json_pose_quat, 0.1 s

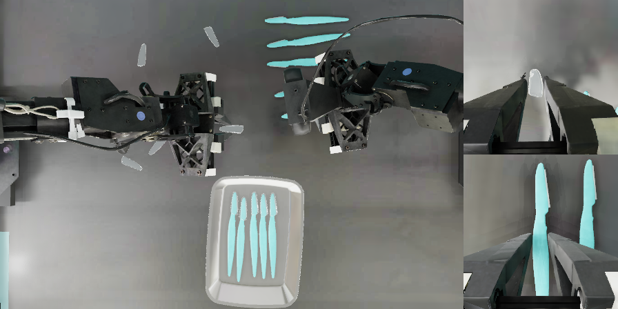R 75 -133 35, -7 33 -94, 99 17 -1, 9. L 41 22 47, 0 -41 -91, 100 1 0, 12. Camera -12 -9 870, 1 2 -100, 1 -100 -2
{"right": {"position": [0.075, -0.133, 0.035], "rotation": [0.133, -0.637, -0.752, -0.104], "gripper": 0.009}, "left": {"position": [0.041, 0.022, 0.047], "rotation": [0.147, 0.688, 0.695, -0.147], "gripper": 0.012}}

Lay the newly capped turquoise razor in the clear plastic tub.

{"right": {"position": [0.075, -0.129, 0.038], "rotation": [0.137, -0.636, -0.751, -0.112], "gripper": 0.000}, "left": {"rotation": [0.147, 0.689, 0.695, -0.146], "gripper": 0.000}}
